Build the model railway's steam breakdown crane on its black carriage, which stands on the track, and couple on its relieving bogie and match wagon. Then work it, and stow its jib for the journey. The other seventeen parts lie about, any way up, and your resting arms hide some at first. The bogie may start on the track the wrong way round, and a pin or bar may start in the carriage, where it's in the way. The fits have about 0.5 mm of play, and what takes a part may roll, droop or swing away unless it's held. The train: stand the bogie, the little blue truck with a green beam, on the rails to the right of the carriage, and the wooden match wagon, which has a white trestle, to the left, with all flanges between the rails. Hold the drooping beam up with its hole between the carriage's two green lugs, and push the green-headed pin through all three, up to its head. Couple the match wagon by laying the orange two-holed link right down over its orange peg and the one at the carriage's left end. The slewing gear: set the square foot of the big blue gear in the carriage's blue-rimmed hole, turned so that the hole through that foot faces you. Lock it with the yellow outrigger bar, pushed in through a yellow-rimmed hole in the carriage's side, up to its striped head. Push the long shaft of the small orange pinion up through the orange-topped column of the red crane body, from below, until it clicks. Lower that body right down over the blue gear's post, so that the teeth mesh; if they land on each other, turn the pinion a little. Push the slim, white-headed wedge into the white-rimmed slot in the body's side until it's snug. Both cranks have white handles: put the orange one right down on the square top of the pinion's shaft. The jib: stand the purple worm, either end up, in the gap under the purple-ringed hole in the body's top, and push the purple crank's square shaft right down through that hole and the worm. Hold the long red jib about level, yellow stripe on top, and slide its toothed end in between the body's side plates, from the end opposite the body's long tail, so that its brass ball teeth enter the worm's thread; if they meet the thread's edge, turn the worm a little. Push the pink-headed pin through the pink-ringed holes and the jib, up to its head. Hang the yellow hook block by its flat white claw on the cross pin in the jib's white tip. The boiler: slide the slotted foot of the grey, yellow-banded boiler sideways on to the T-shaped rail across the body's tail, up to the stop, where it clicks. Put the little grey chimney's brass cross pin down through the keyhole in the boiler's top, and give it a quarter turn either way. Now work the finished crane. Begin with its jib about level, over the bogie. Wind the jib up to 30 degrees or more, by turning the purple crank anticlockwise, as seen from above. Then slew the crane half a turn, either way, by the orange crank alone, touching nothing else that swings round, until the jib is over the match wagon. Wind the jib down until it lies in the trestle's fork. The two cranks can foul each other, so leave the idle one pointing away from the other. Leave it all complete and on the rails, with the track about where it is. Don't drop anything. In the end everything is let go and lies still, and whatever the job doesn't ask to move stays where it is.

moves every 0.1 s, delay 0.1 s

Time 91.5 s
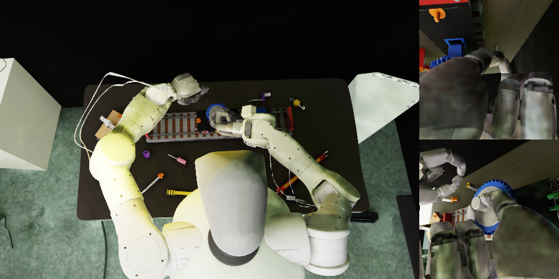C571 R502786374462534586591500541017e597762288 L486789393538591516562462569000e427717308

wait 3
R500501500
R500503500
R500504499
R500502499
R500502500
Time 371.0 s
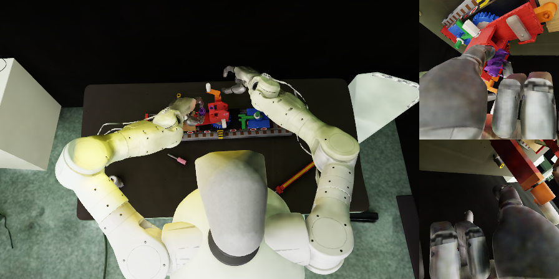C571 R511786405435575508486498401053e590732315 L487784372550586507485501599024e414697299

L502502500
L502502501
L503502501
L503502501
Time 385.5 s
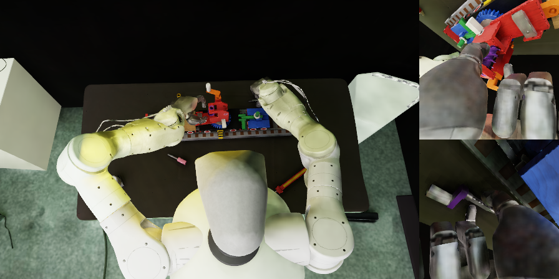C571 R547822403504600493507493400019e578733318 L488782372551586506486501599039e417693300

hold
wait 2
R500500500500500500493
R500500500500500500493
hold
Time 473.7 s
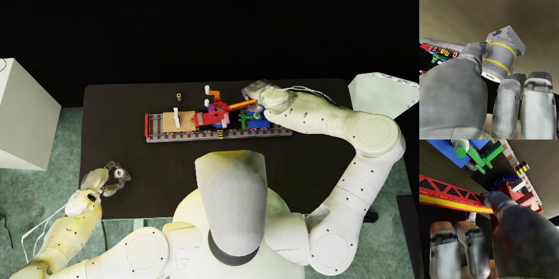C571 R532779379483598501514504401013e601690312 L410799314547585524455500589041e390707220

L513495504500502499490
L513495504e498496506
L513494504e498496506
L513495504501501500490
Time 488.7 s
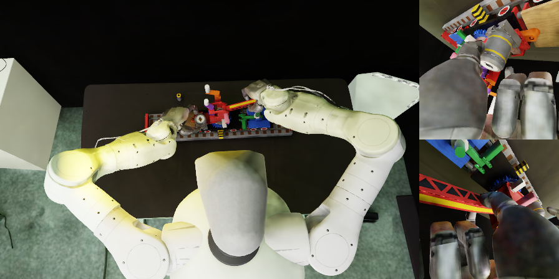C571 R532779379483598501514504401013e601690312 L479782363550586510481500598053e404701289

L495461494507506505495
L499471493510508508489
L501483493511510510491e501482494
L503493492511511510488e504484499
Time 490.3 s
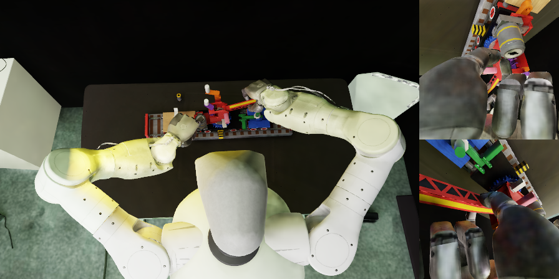C571 R532779379483598501514504401013e601690312 L483779354521591536533459585005e406692290

L502514498505505505496e498516503
L501515499505504504500
L501515499505504504500
L502514499505505504500
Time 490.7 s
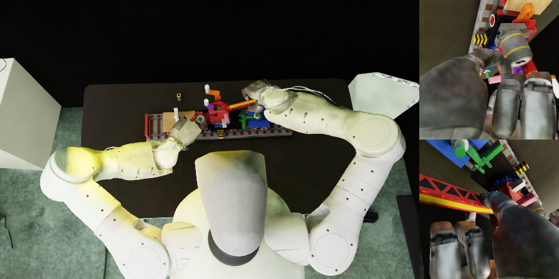C571 R532779379483598501514504401013e601690312 L484785354518589541542455579000e407698292

L501512499504504504500
L500511500502502503500e493519496
L500510501e493519495
L499510500
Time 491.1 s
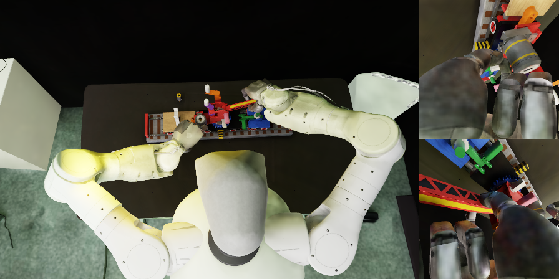C571 R532779379483598501514504401013e601690312 L484790354516588544547454575000e406704292

L500509500501501501500
L501508500
L500507500e493517493
L500506501e490519490
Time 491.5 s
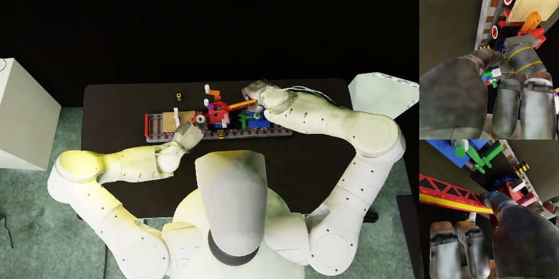C571 R532779379483598501514504401013e601690312 L485793354516588545548453574000e405708292

L498507500
L500505500
L500504500
L500504500501501501500e496512494
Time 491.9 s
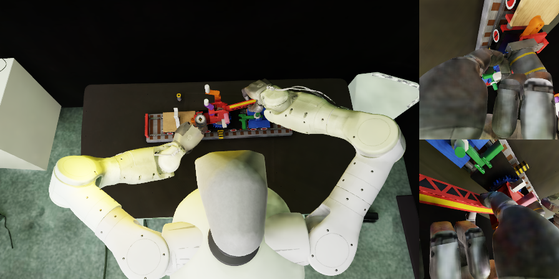C571 R532779379483598501514504401013e601690312 L484795354515588545548454575000e403713290

L500504501e495513493
L499505500
L500504500
L500504500
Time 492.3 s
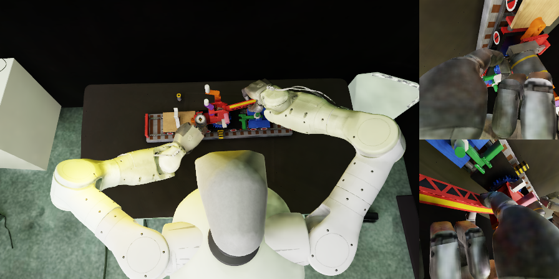C571 R532779379483598501514504401013e601690312 L484797354515588545549454574000e403716289

L500504500e497509496
L500504500e497510495
L499505500
L500504500
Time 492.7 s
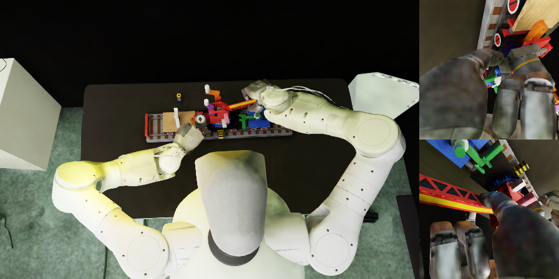C571 R532779379483598501514504401013e601690312 L484799354515588545549454574000e402718288

L501503500
hold
Le497506496
Le497506496
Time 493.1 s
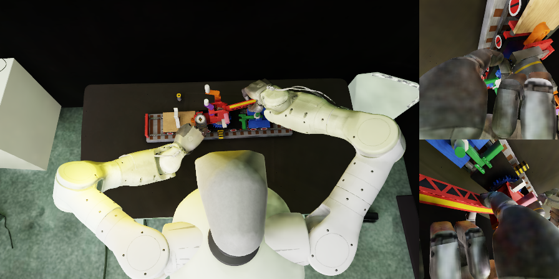C571 R532779379483598501514504401013e601690312 L485799355515588545549453574000e403719288

L499502499
L499501500
hold
hold
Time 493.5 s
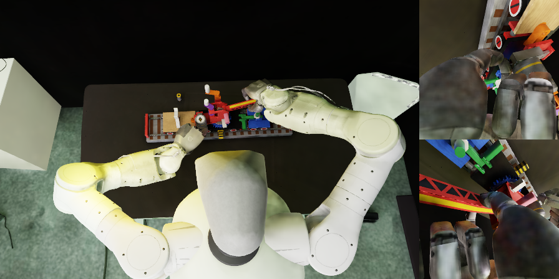C571 R532779379483598501514504401013e601690312 L484799355515588545549454574000e402720287

hold
hold
L500500501
L500500503501501500500
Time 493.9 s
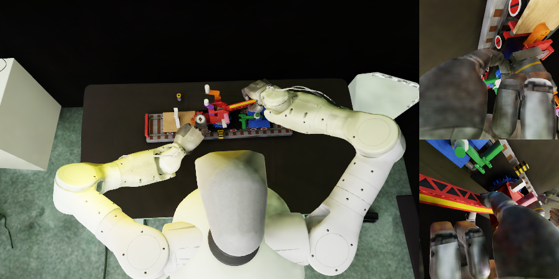C571 R532779379483598501514504401013e601690312 L484799355515588545549454574000e402720287

L500500503
L500500503
L500500503
L500499503
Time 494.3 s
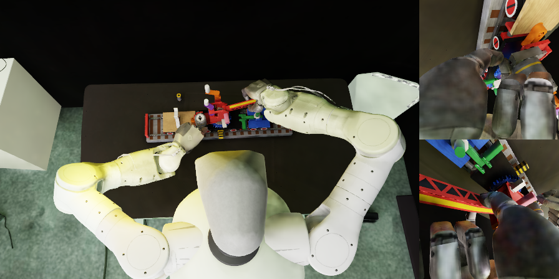C571 R532779379483598501514504401013e601690312 L484800356515588546550453573000e402721287

L500499503e499505497
L500499504e499506497
L499501503
L500501503
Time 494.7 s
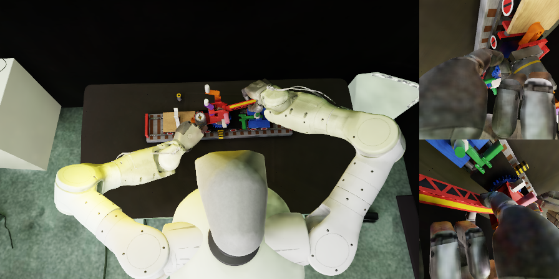C571 R532779379482598501514504401013e601690312 L484799357515587546550453573000e402722287

L500500503
L500500500
L500500500
hold
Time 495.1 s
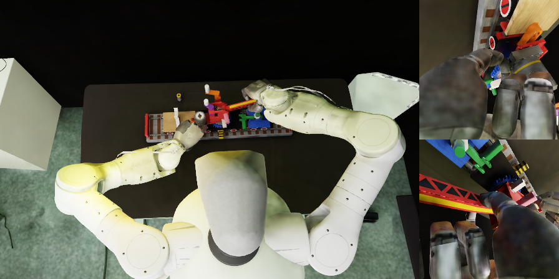C571 R532779379483598501514504401013e601690312 L484799358515588546550453573000e402722287

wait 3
L500500501
L500500502
L500500503
L500500503
L500500503
L500501503
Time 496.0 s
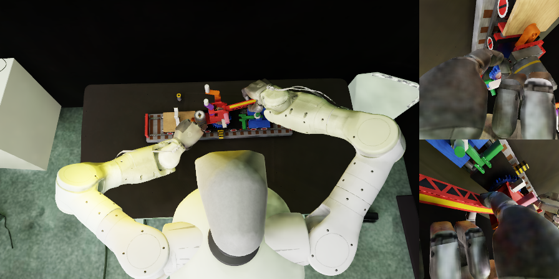C571 R532779379483598501514504401013e601690312 L484799359515588546550453573000e403722287

L500500500
L500500500
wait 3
L500500501
L500500502
L500500503
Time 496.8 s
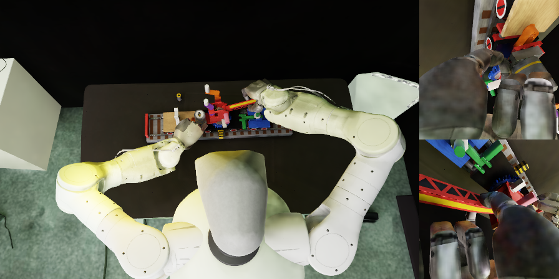C571 R532779379483598501514504401013e601690312 L484800360515588546550453573000e403722288

L500500503
L500500503
L500500503
L500500503
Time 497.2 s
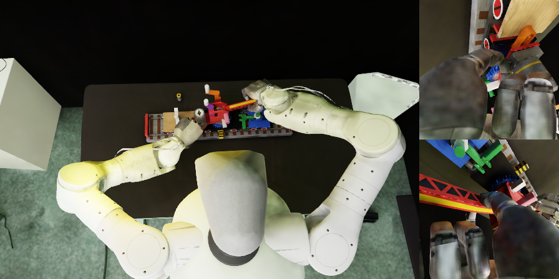C571 R532779379483598501514504401013e601690312 L483800361515588546550453573000e403722288

L500500503
L500500503
L500500500
L500500500
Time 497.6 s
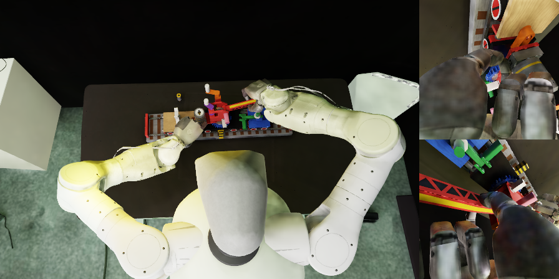C571 R532779379483598501514504401013e601690312 L483800361516588546550453573000e403722288

L499500500
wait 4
L500499498
L500498496
L501498495
L501498496
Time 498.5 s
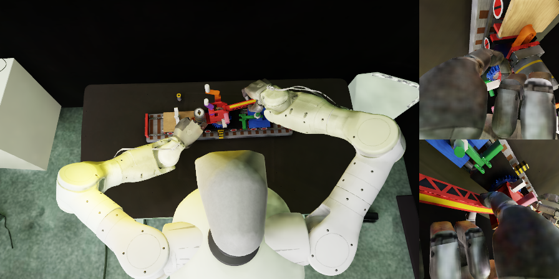C571 R532779379483598501514504401013e601690312 L484799360516588546550453573000e403722288

L500499497
L500499497
L500499496
L500499496
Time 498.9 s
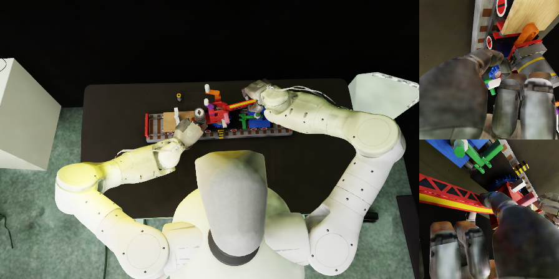C571 R532779379483598501514504401013e601690312 L484799359516588546550453573000e402721287

L500499497
L500499497
L500499497
L500499496
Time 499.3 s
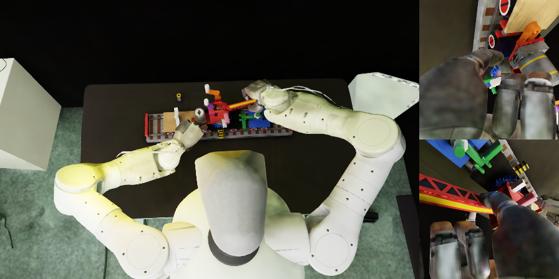C571 R532779379483598501514504401013e601690312 L484798357516588546550453573000e402721286

L501499496e497504495
L501499497e497504495
L500500497
hold
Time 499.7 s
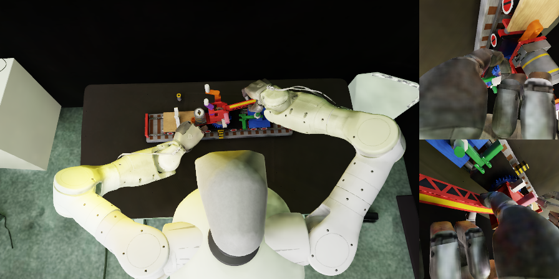C571 R532779379483598501514504401013e601690312 L484798356515587546550453573000e401722285

hold
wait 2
L499476498500500500514
L499452496500499500505
L494448506498495498505
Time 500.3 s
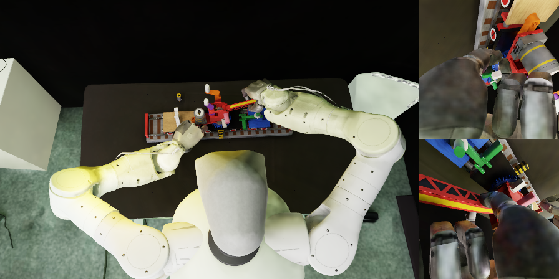C571 R532779379483598501514504401013e601690312 L484788355515588546549453573007e399719283

L490455514496491496500
L489467519493488494507
L489477521491487492505
L491487518493490494507
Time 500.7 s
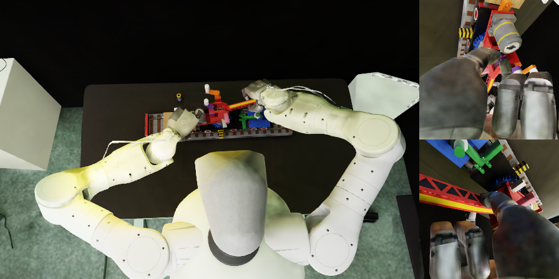C571 R532779379483598501514504401013e601690312 L479773362516590539532457584008e396714279

L493493514495493496505
L494496512496494496500
L495496512496494496500e501505501
L495496511496495497500e501506501
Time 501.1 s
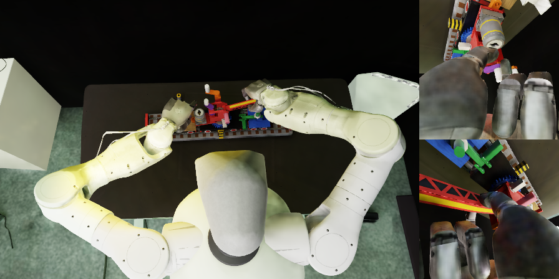C571 R532779379483598501514504401013e601690312 L476771368518592535521461590012e396713280

L495498511496496497505
L495500512496495496505
L495500512496495496500
L495500513496495497500
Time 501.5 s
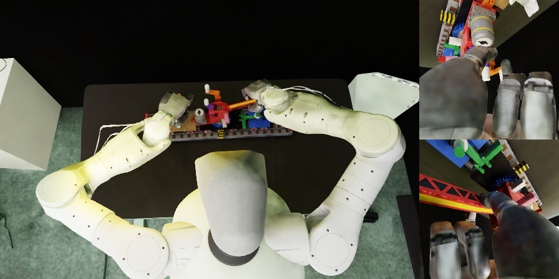C571 R532779379483598501514504401013e601690312 L474770372521593531513466593016e397715281

L495500513496495497500
L496500509497497497500
L496502509497498497506
L495503511496497497506
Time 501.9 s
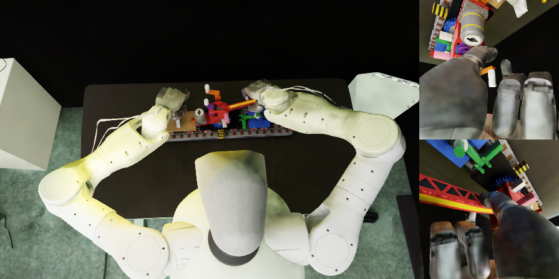C571 R532779379483598501514504401013e601690312 L471771377523593528506470595018e398715283

L495503512496496497500
L496504512496496497500
L496504512496496496500
L495504512496496496500
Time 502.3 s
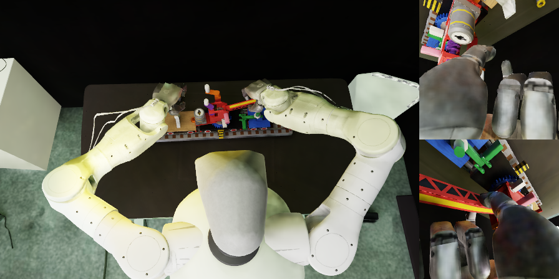C571 R532779379483598501514504401013e601690312 L469772382527593524499475597021e400716285

L497502507498498498500
L498503506498499498505
L496506509497498497505
L496507511496497497500
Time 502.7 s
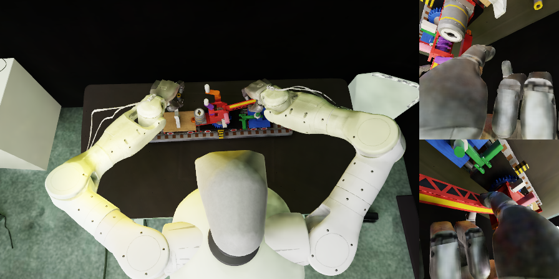C571 R532779379483598501514504401013e601690312 L467774386530593521495479598025e402717287

L496507511496497497500
L496507511496497497500
L496507511496497497500
L497506510496498497500
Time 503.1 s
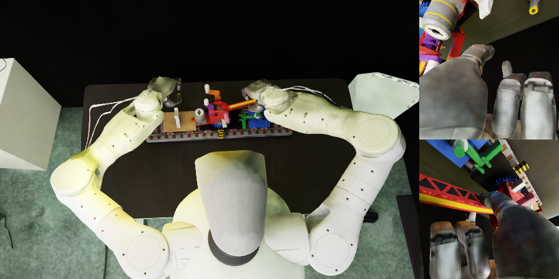C571 R532779379483598501514504401013e601690312 L464777390533593518489485598025e404718290

L497508508496498497506
L497509508497497497506
L497510509497497497500
L497510509496498497500
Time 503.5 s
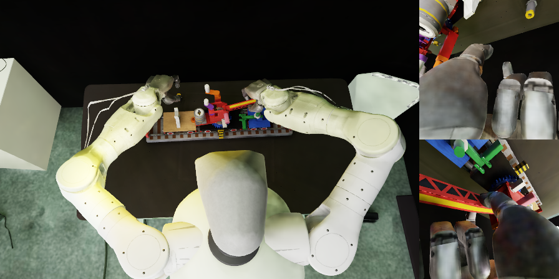C571 R532779379483598501514504401013e601690312 L462781394536592514485491598030e407720293

L497510508496498497500
L497510509496497497500
L497510509496497497500
L498506505498499498500
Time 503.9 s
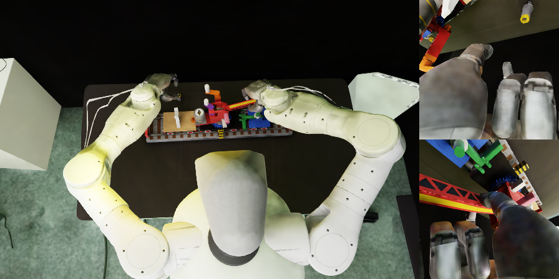C571 R532779379483598501514504401013e601690312 L460785398540591511480497598030e410722295

L499507504498499498500
L498511506497497497500
L498513506496497497500
L498512505496498498500
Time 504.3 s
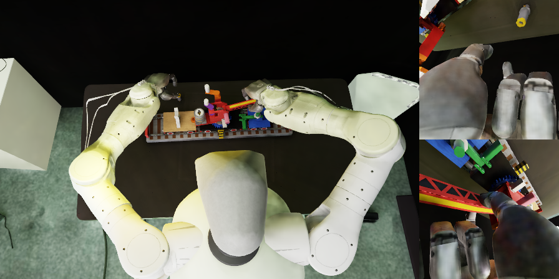C571 R532779379483598501514504401013e601690312 L459790400543590508477502597030e413724297

L499512505496498498500
L499512505496497497500
L499512505497497497500
L499510505498498498500
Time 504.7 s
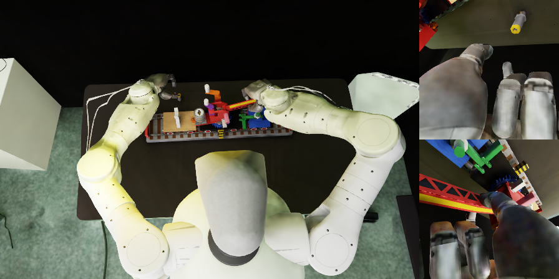C571 R532779379483598501514504401013e601690312 L458795402546589506474508596030e417727300

L499510503498499498500
L500510502
L500510501499499499500
L500508501
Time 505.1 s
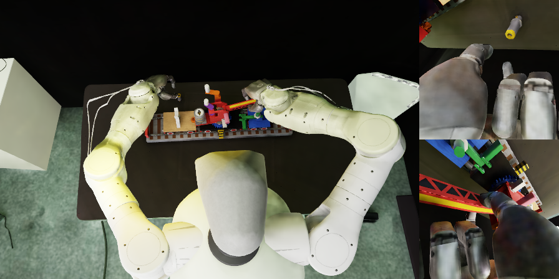C571 R532779379483598501514504401013e601690312 L457799403547588504472510596030e420729301

L500507502499499499500
L500507502
L501506501
L500505501499500499500
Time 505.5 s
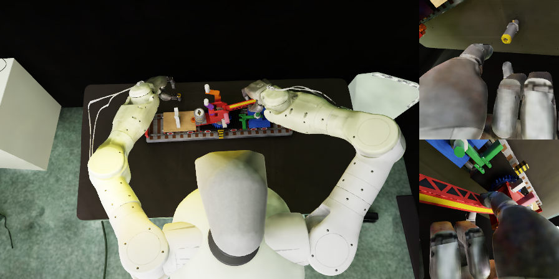C571 R532779379483598501514504401013e601690312 L457802404548588504472511595030e422730302

L500505501
L501505500
L501504500500499500500
L500503501
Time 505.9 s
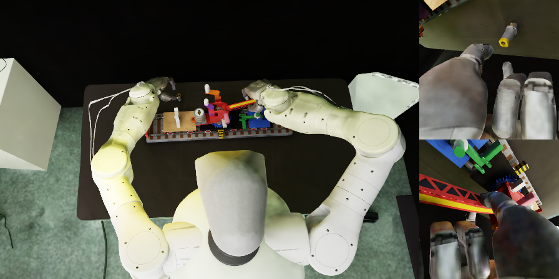C571 R532779379483598501514504401013e601690312 L457804404548587503471512595030e423731302

L500503501
L500503501499500499500
L500504501
L501504501
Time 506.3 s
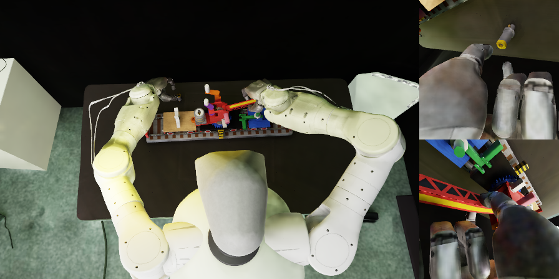C571 R532779379483598501514504401013e601690312 L456805404549587503471513595030e425732303

L501503501
L500503500500499499500
L500504500
L500504501
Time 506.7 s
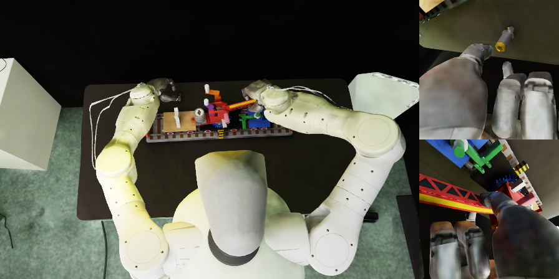C571 R532779379483598501514504401013e601690312 L456807404549587503470514594030e426733303

L500502501
L500501501
hold
hold
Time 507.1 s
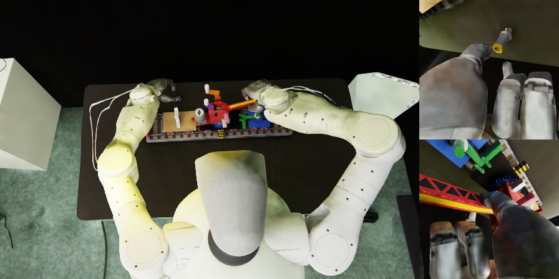C571 R532779379483598501514504401013e601690312 L456808405550587503470514594030e427734303

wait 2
L501501500
L502503500
L502503500
L502503500499501500500
L501503500
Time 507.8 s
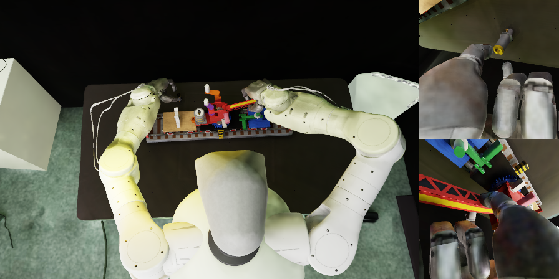C571 R532779379483598501514504401013e601690312 L457809405550587503471514595030e428734304

L502504500
L502504500
L503503500500501500500
L502503500
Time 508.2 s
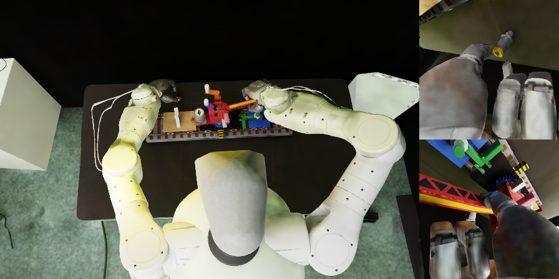C571 R532779379483598501514504401013e601690312 L457810405550587502471514595030e430735304

L502504500
L501504500
L502503500
L502503500
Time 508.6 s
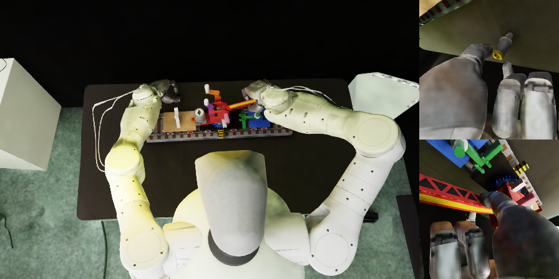C571 R532779379483598501514504401013e601690312 L458811405550587502472514595030e431736305

L502503500
L501503500
L502503500
L502504500
